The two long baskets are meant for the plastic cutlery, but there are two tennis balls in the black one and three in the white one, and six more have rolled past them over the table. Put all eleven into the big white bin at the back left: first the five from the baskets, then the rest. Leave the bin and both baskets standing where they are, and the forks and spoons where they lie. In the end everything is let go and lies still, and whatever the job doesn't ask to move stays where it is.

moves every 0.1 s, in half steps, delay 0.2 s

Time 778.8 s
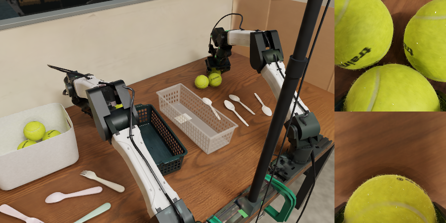C537 R561659538489591539598503520065 L444658451527579555587504451065

R499482504505500502490 L497482491505498502490
R500460513512502504490 L492460482513496506490
R504428507515500507490 L490424478512494504490
R508396497516500509490 L494388481509492501490
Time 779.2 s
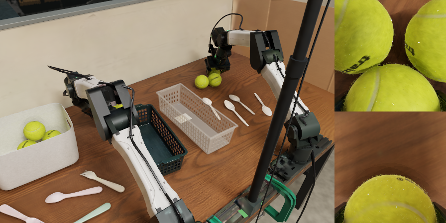C537 R560659539489591541598503520065 L444659451527578556587505451065

R497358473516496516490 L486344490511486501490
R485326455520492521490 L484316495510480499490
R452332421526480527490 L471292495515472501490
R427356396528472533490 L458280489520464504490
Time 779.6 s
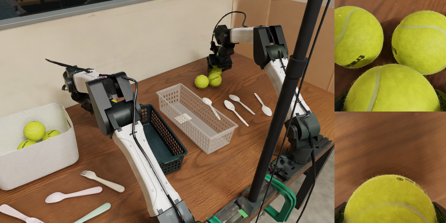C537 R561652536485589543598506520065 L446649448527579556588503453065

R406398367524462534490 L431298452517454501490
R386430351522454535490 L408324422512444498490
R381446344521450537490 L385372391503436490490
R386446344520448540490 L377406375497430486490
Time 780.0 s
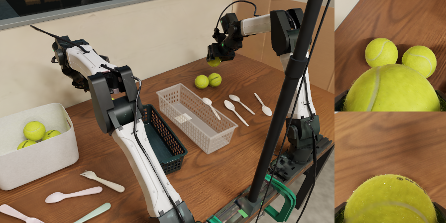C537 R553633522466577554593517533065 L441621445519575564595504468065

R390442345520444542490 L377440369492430484490
R390440343521440544490 L381458367492430482490
R391442341520436542490 L393500378487434479490
R393446336519434542490 L403534387482436477490
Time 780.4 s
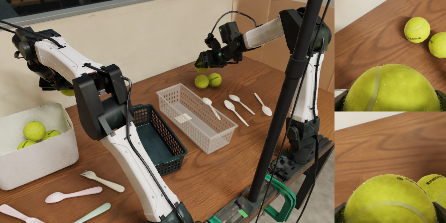C537 R536629500438560551576528558065 L421612426504577564600494502065

R395448335516432541490 L435576421478448474490
R399452334514432540490 L461616448475460470490
R403452332512430540490 L481642470475474469490
R407454331507430538490 L492648482476482472490
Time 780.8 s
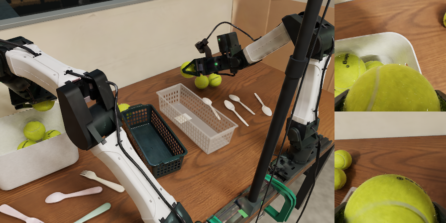C537 R519623478413538533546532583065 L407615410494582557594485532065

R409464332503430533490 L495626487480488479490
R411480332499430528490 L495600487482492485490
R418492340495434523490 L496564489489494491490
R423492349494438519490 L497542491492496494490
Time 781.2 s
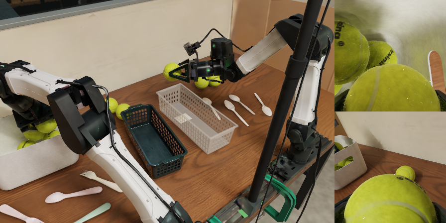C537 R502613455401513502506527596065 L406635408501587548588476540065

R433484371494448515490 L495522491495496498490
R439472390496456514490 L496518493496496499490
R462470431498472511490 L496518493496496499490
R481478462496484506490 L496518493496496499490
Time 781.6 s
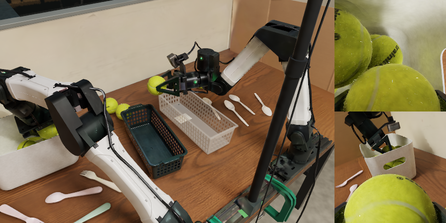C537 R489614433404502472473525593065 L406639408503589546587475542065

R492484484496494501490 L499518492495496498490
R494484487 L500516494
R494484489 L500512494497498497514
R494484489 L501510496499500498514
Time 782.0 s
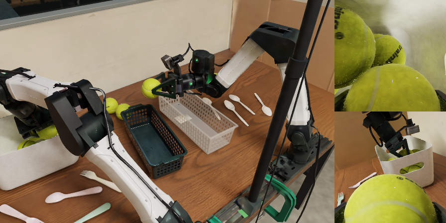C537 R486612428406500465466525590065 L405640407503589545587476543065

R494484489 L501506497499500498512
R497488491
R498490494
R500492500
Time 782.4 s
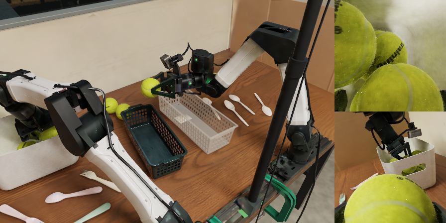C537 R485611427407499464465526590065 L405642407503589545587475544077

R500492500 L502464495503500508500
R502494499 L504428488505500515500
R502494499 L509404476495500535500
R502494499 L507372472488500557500
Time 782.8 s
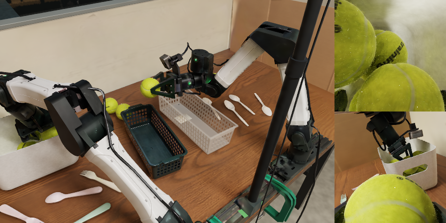C537 R485611426407499463464526590065 L406643406504590544586475544077

R502494499 L507360466479498568515
R502494499 L514372466471500571515
R502494499 L516394454464496567508
R502496499 L514404442461492566500
